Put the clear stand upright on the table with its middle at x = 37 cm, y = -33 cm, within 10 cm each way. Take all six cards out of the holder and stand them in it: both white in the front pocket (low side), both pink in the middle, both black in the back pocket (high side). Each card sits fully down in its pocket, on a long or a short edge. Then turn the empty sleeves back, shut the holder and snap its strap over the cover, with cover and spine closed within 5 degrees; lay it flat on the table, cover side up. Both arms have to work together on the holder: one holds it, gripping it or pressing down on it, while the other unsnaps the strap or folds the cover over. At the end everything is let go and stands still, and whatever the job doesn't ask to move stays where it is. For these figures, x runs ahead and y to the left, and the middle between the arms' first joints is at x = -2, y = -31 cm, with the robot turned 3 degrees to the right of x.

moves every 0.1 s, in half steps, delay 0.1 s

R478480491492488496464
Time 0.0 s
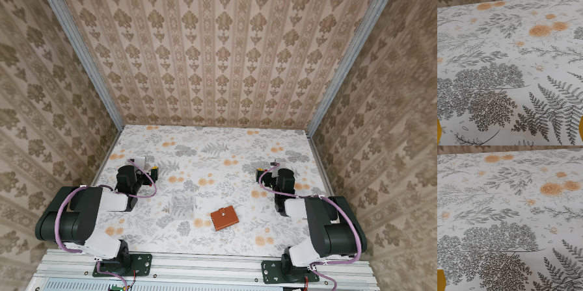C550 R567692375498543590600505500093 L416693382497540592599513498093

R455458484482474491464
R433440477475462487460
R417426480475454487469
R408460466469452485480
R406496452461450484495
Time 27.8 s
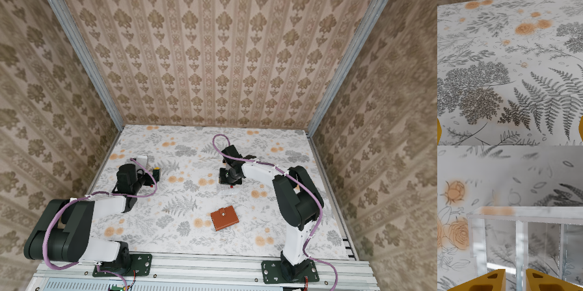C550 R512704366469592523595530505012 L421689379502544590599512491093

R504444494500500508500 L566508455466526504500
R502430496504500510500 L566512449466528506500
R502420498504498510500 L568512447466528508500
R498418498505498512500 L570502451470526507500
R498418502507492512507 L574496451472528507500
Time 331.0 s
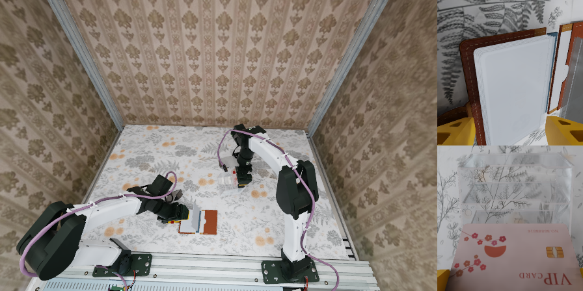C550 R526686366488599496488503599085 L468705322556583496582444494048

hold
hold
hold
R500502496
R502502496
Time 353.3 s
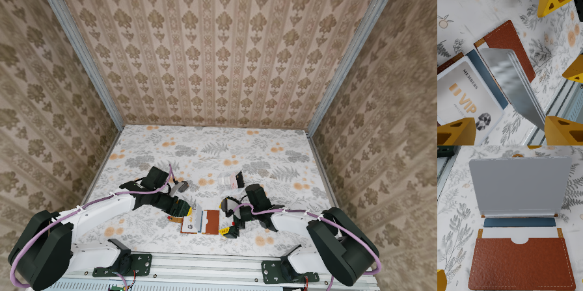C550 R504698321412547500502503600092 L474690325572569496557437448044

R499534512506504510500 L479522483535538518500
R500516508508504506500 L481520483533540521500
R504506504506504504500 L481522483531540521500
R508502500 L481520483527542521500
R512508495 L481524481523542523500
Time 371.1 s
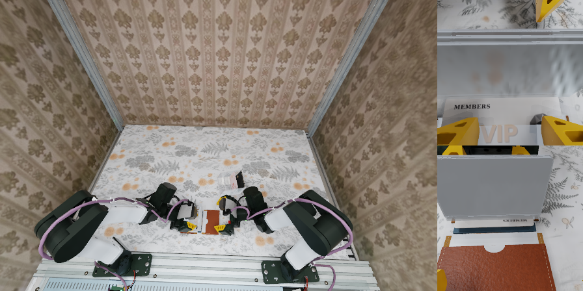C550 R502701326410543508508497600092 L482707322580560494493499400042

R515512467492490498500 L504476508
R511510471494490498500 L500478508505500512500
R509508474494492498500 L498478510507500524500
R509506476494492498500 L497480514510498538500
R509506478494494498500 L495482516514498545500
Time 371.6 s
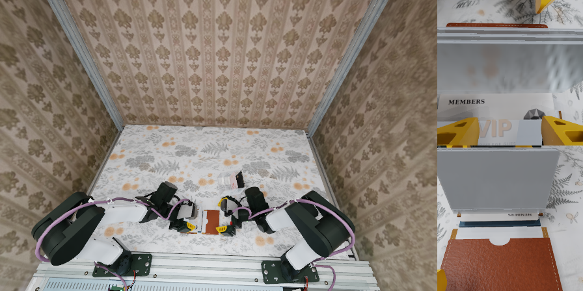C550 R503702325410543507506498600092 L481707320575566491492495400042

R509504478496494498500 L491484518514498547500
R507502478496494500500 L485486521516498549500
R507502478496494500500 L483484523516498549500
R507504480496494500500 L485484525516500549500
R507504480496494500500 L487488525516498551500
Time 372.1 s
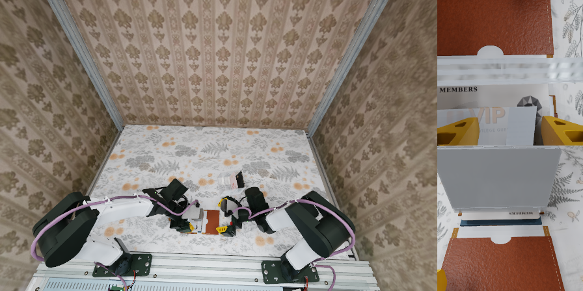C550 R503702324410544506506498600092 L479707320552585491492495400042

R507504478496494500500 L485488523514498551500
R507504478496494500500 L489486523514498535500
R507504480496494500500 L493484524513494521500
R507504480496494500500 L497482524512494509500
R507504478496494500500 L507478524512496503500
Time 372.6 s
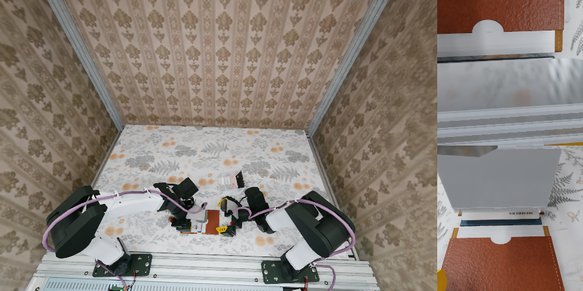C550 R503702324410544506506498600092 L476708320531595493491495401042

R507504478496494500500 L509478524512496501500
R507504480496494500500 L511478524512496499500
R507504480496494500500 L511478522512496499500
R507504480496494500500 L513478521512496499500
R507504478496494500500 L513478523512496499500
R507504478496494500500 L513478521510496500500
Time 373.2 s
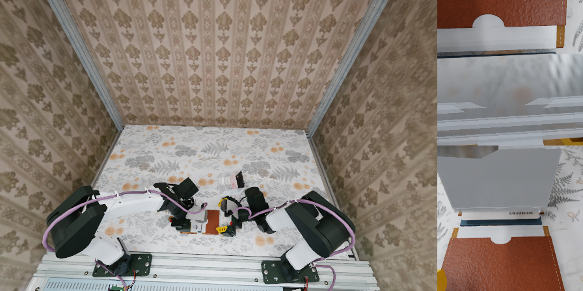C550 R503702324410544506506499600092 L475708320529595493491496400042

R507502482496494500500 L513478521510496500500
R505500484498494500500 L513478521510496500500
R505500484 L513478521510496498500
R505500486 L513478523512496497500
R505500486 L513478523512496497500
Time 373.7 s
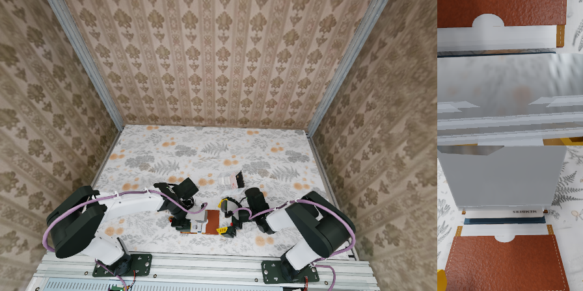C550 R503702324410544505505499600092 L475708320529596493491496400042

R505502486 L513478523512496497500
R505502486 L513478523512496497500
R505502486 L513478521512496497500
R505502486 L513478521510498498500
R505502486 L513480515508500496500
R505502488 L513482513506500496500
R504500490 L511484512506500496500
R504502494 L513484511506500496500
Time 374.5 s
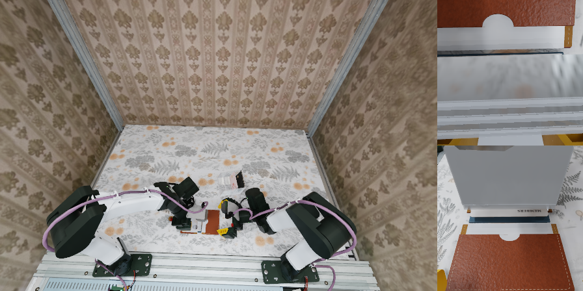C550 R504702322410544504504499600092 L475707322528596495493497400042

L513484511506500496500
L513484511506500496500
L513484511506500496500
L513484511506500496500
L513484511506500496500
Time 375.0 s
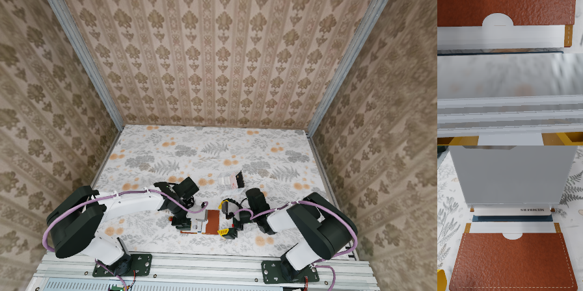C550 R504702322410544503503500600092 L475707322528596496493498400042

L512486509506500496500
L508492506
L504494504
L504494504
L504494504
L504494504
L504494504
L504494504
L502494504
L502496502
L502496502
L502496502
R498508500 L502502504
R496514500 L502508502
R494516500 L502508502
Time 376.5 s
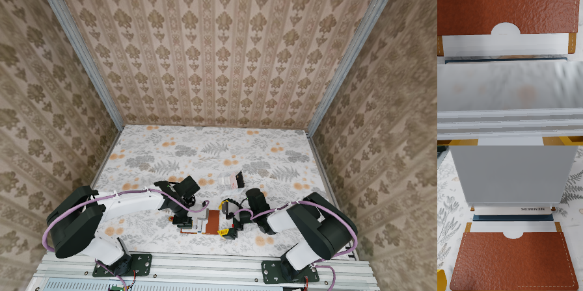C550 R504703322410544503503500600092 L477706323528596497492499400042

R494512502 L500514500
R494504504 L500520500
R494500506 L500522500
R494502504 L498528498
R494502504 L494536496
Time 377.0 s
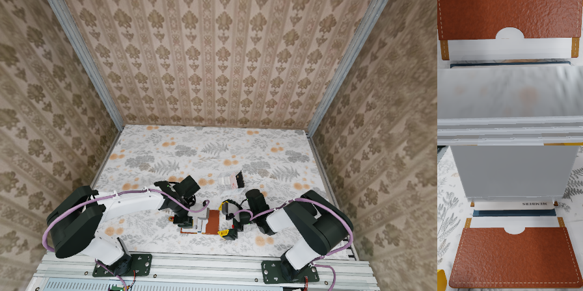C550 R504704321410544503503501600092 L477706324530595498492501400042

R494502504 L492536494
R494504504 L492532494
R494504502 L492528494
R494504502 L492528494
R494502504 L492528494
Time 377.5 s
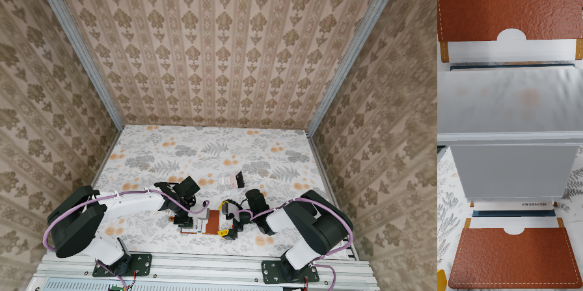C550 R504704322410544503503500600092 L478707324531595499492502400042

R496504504 L492528492
R496504502 L490528492
R496504502 L490528492496500504500
R494504502 L490528492496500504500
R494504502 L490528492496500504500
R494504502 L490526492496500504500
R496504502 L490526492496500504500
R496504502 L492522492
R496504502 L494518496
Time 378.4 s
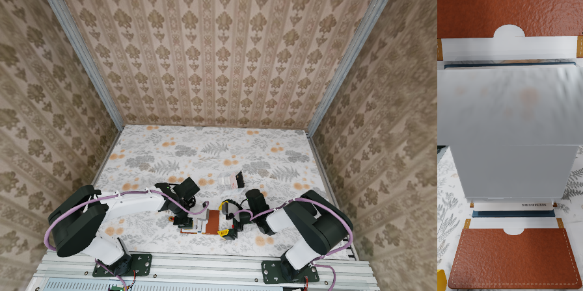C550 R504704322410544503503500600092 L477708323530595499492501400042

R494504502 L494516496
R494504502 L494516496
R496502504 L494516496
R496502504 L494516496
R496502504 L494516496
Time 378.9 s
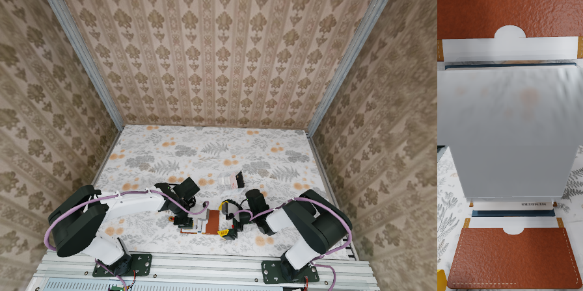C550 R504704322410544503503500600092 L477708323530595499492501400042

R496502504 L494516496
R496502504 L494516496
R496502504 L494516496
R496500504 L494514494
R498498502 L494514494
R498498502 L494514496
L494514496
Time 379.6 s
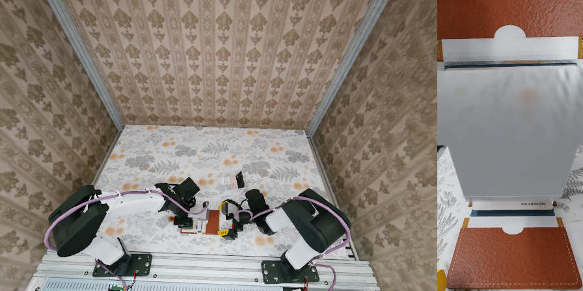C550 R504705322410544503503500600092 L477708323530595499492501400042

L494514494
L502514494
L508514494
L512514495
L518514495
L524514495
L524514493
L518514493
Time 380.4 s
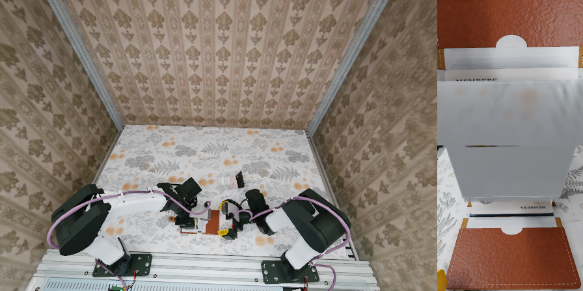C550 R504705322410544503504500600092 L480708323530595499493501400042

L512514493
L508512494
L508512494
L508514494
L508514494
L508514494
L508512494
L506514494
L506514494
L506514494
L506512494
L506514494
L506514494
L508512494497502488500
L508510494495502474500
L508508494494502460500
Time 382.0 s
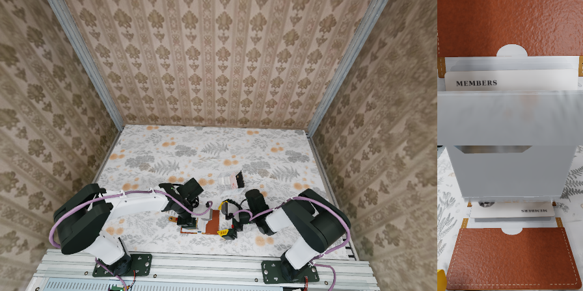C550 R504705322410544503504500600092 L480708323532595499494501400042

L510508492494504452500
R488500503 L510506490496506450500
R478500503 L510506490496508450500
R468502503 L510504490496510452500
R464504510 L508504490496510452500
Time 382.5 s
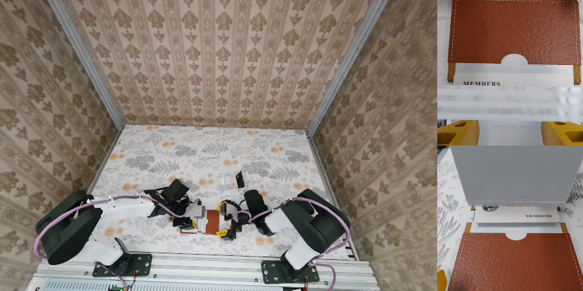C550 R502704321410544502502500600092 L481708324559581499497501400042

R465504516 L503504486496510456500
R469500519 L501502486496508462500
R475500519 L501502486497508468500
R483500517 L501504486497508480500
R483502515 L501504486495506488500
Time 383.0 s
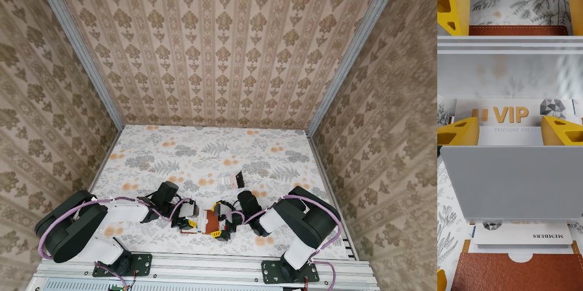C550 R497705321410544502502500600092 L482707324578563497496502400042

R481504513 L499504486496506496500
R479504513 L497504488
R479504515 L495506486
R485502515 L495506486
R491502514 L495506486
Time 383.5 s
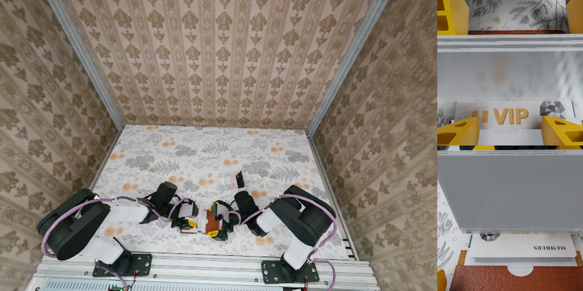C550 R494705321410544502502500600092 L483707324580560497495502400042

R495502512 L495506486
R494502510 L495506486
R494502510 L497506486
R494502510 L497506486
R494502510 L495506488
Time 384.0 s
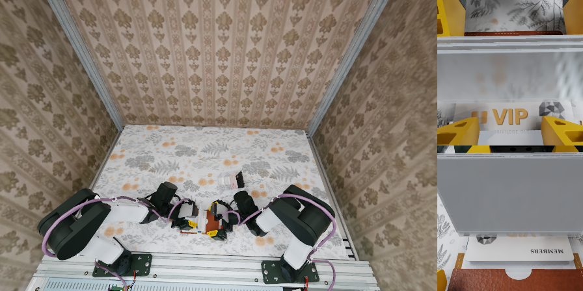C550 R494705321410544503503500600092 L483707324580560496494502400042

R494502510 L496506490
R496502508 L496506490
R498502506 L496506490
L496506490
L496506492
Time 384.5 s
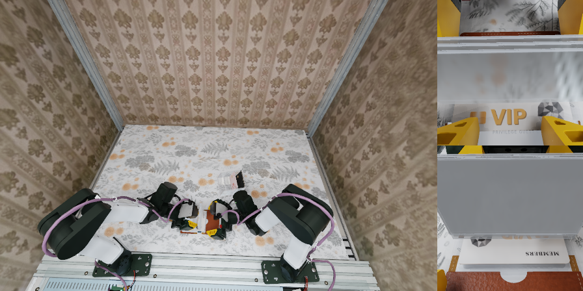C550 R493705322410544503504500600092 L483707323580559496493502400042

L496504492
L496506492
L496506492
L496506492
L496504492
R490502500 L496506492
R484506501 L496504494
R484506501 L496504494
R484504499 L496504494
R484502501 L496504494
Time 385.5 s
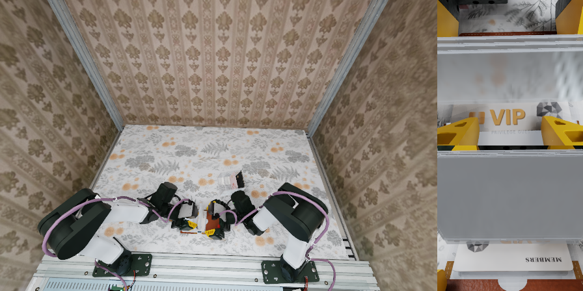C550 R491707323410544503504500600092 L483707323580559495493502400042

R484500501 L496504494
R484500501 L496504494
R484500499 L498502496
R486502499 L498502496
R492502498 L498502496
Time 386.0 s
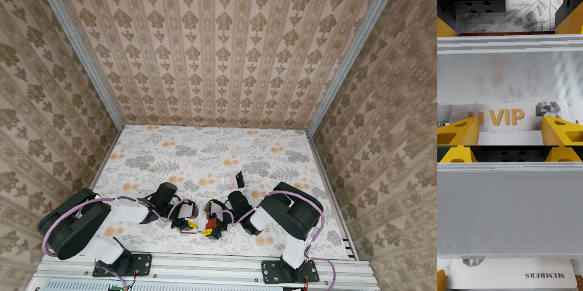C550 R488707323410544503504500600092 L483707323580559495493502400042

L498504496
L498504496
L496502498
L496502498
L496502498
L498502496
L498504496
L498502496
L498502498
L496504498
L496504498
L498502498
L498502498
L498504498
L498502498
L498502498
L498502498
L498504498
L498502498
L498502498
L498502498
L498502498
L496502498
L496502498
L498502498
L498502498
L498502498
L498502498
L498502498
L498502498
L498502498
L498502498
R500500500500500500495 L498496498
R500500500500500500495 L498490498
R500500500500500500495 L498490498
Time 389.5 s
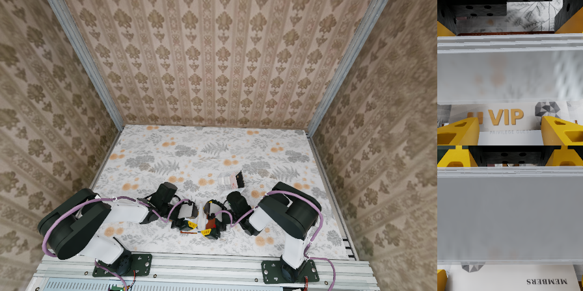C550 R487707323410544504504500600089 L483707323580559495492501400042

R500500500500500500495 L498484500
R500500502500500500495 L500480504
R502500502500502500495 L502478506
R502500502500502500495 L504480510
R502500502500502500495 L509480514506498496500
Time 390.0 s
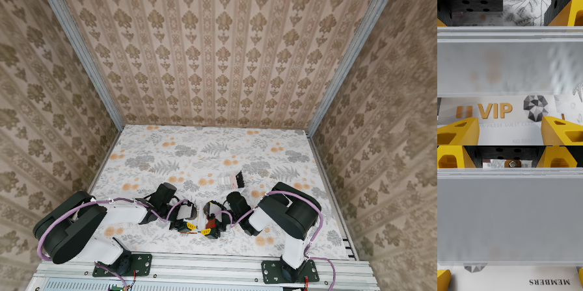C550 R487707322410544503503500600085 L481707321579561493492498400042

R502500502500502500508 L509480514506498496500
L509480514506498496500
L509480516508498496500
L509480516508498496500
L509480516508498496500
L509480516508498496500
L509480516508498496500
L509480516508498496500
L509480516508498496500
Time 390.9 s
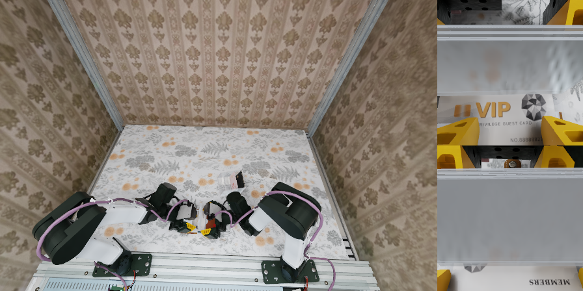C550 R487707322410544503504500600085 L481707321579561492492498400042

L511480518508498496500
L511482518508498494500
L511482520508498494500
L511484520508498494500
L513484517508498494500
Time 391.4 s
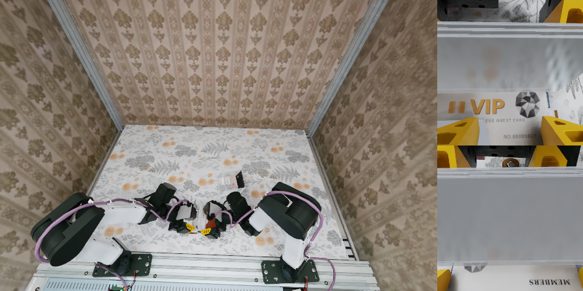C550 R487707323410544504504500600085 L481707320578562492492496400042

L513484517508498494500
L513484517510498494500
L513482519510498494500
R512496499 L511476520508498494500
R524494499 L511470520508498494500
R538492494 L513470519510498494500
R548492494 L515470521510498494500
R552490492 L517472523512498491500
R554490490498494500500 L517472527512498491500
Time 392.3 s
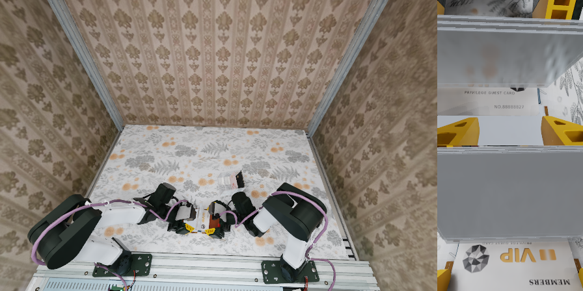C550 R493707323410544507507500600085 L480706319577563490492494400042

R555490485498490500500 L505458528514498489500
R557490481498488500500 L495446528514498489500
R551476478498488500500 L491442528506490492500
R545462472496488500500 L493446526494484496500
R531440471494486500500 L493456518482478499500
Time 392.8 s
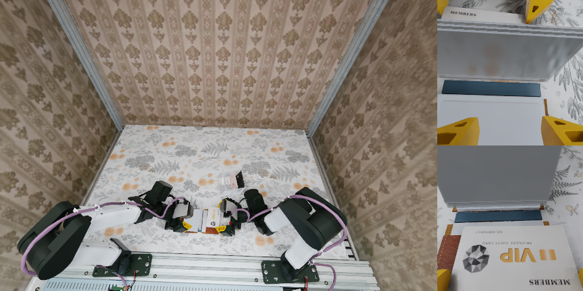C550 R504702325410543510509496600085 L477702320577564494497493400042

R523428471492488498500 L491462516474472501500
R515450471488488499500 L497468516480476499500
R511446483488490497500 L499468520480474501500
R514448489486490493500 L499468522478470501500
R515446511489490478500 L497466526474466503505
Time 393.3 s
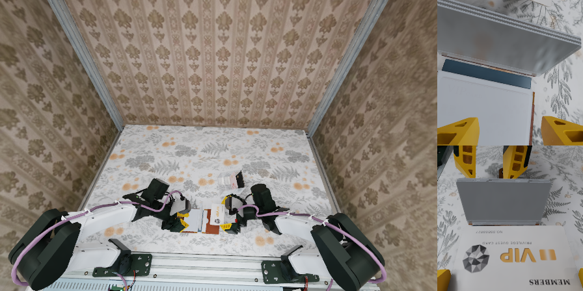C550 R507692324410544508507496600085 L474700319574566492511477403042

R515448527492488466500 L495466526472462503505
R520470535490486452500 L497470526470460505505
R530496535485488443500 L497474524470460505500
R537514532483490437500 L499476522470460507500
R541514530485490435500 L499476524470460507500
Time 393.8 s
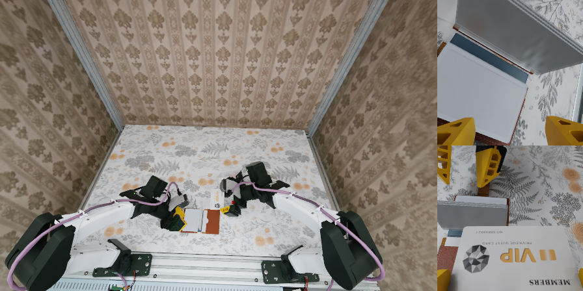C550 R507681336420560506502492600085 L471698319571570491532457416047

R543506532487490435500 L501476524474458507500
R543502532487490435500 L501478522476456507500
R545504532487490435500 L503480522476454507500
R549508530487490435500 L505482522478454507500
R549512530485488435500 L507484520478454509500
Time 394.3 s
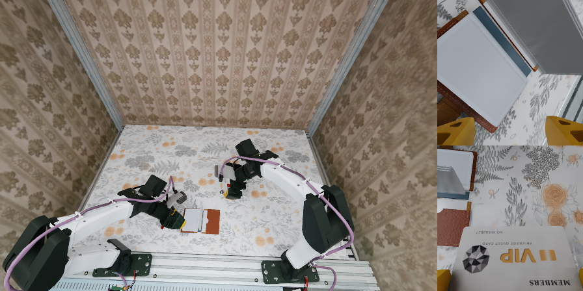C550 R510680351446584506498492600085 L468698318566575492556445438047

R549514528485486435500 L511484518478454509500
R542512504484488451500 L511482522488466505500
R542510498484488453500 L513484521488466503500
R542506494484490455500 L513484521490466502500
R532502501486490461500 L515484521494470502500
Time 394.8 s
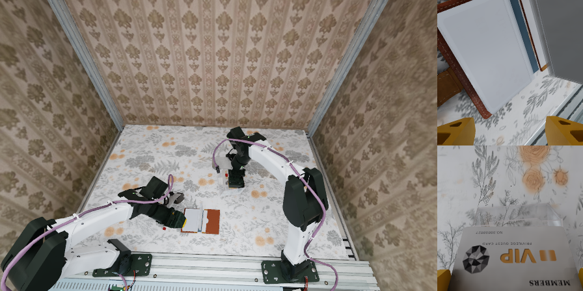C550 R516682364475597505493493600085 L467700316560580493573442465047

R526504489487490471500 L515486521490468502500
R523504475485492479500 L515490521486464505500
R515502473485492485500 L515494521486462505500
R509500478485494489500 L517496521486462507500
R505502478486494491500 L517502525492472502500
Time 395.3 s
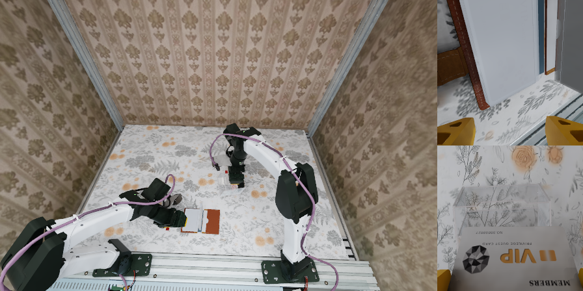C550 R518683367485599504491494599085 L467701315556583493582444487047

R505502476486494493500 L519506527500482500500
R505500474486494493500 L519508527504490498500
R505498474486494493500 L521506529510494496500
R503500476488494495500 L521502529512496493500
R503502476486494493500 L521500527514496493500
